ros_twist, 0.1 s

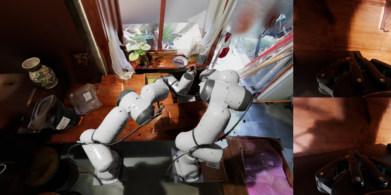R 478 -436 69, -1 40 -92, -10 91 40, 11. L 463 -275 67, 4 3 -100, -11 99 3, 10. Camera -198 0 1203, 52 0 -85, -2 -100 -1

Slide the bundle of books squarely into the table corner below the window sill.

right_twist: {linear: {x: 0.021, y: 0.014, z: 0.004}, angular: {x: 0.03, y: -0.04, z: -0.09}}
right_gripper: {position: 0.010}
left_twist: {linear: {x: 0.015, y: 0.010, z: 0.003}, angular: {x: 0.01, y: 0.01, z: -0.06}}
left_gripper: {position: 0.010}
